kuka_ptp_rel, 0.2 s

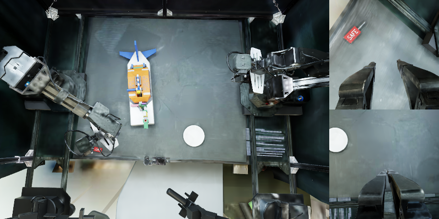R joints -1 -51 41 0 70 1, 1 -265 255, 0 48 -88, 100 -1 0, 0. L joints -33 12 20 -18 86 115, -198 265 101, -2 53 -85, 80 52 31, 34. Camera -248 -16 963, 18 0 -98, 3 -100 0

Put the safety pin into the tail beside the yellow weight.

R: GRIP(0.4)
L: PTP_REL {A1 -1.78, A2 7.40, A3 -5.46, A4 -2.10, A5 3.40, A6 11.77}
L: GRIP(34.7)
